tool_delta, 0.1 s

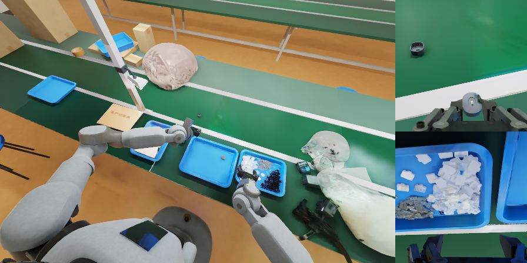R 259 790 237, 30 71 64, -90 0 43, 69. L -2 859 525, 39 74 54, 81 0 -58, 24. Camera 922, -1 86 51, 100 2 0

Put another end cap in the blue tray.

R500500500500500500501 L487525489497500503476
